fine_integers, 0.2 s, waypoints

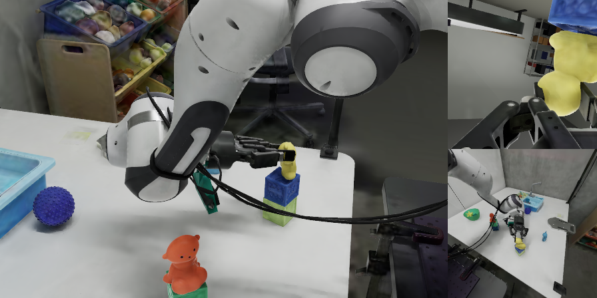R 404 -255 171, -89 -42 -16, 45 -87 -21, 37. Camera 333 551 644, 21 -84 -50, -97 -24 0
40413,-25474,17088,21670,7377,-19280,3692

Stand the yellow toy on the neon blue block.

40432,-25440,17163,21597,7291,-19264,67
